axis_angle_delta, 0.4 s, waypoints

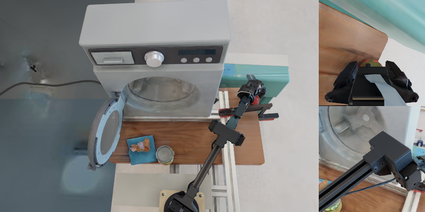R 445 -292 24, 15 -26 -95, 42 -86 30, 48. Camera -2 0 923, 41 10 -91, 5 -99 -9

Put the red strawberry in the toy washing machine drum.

position: 0.1 -0.1 -0.6; rotation: 0.96 -0.07 -0.26 0.3; gripper: 2.4
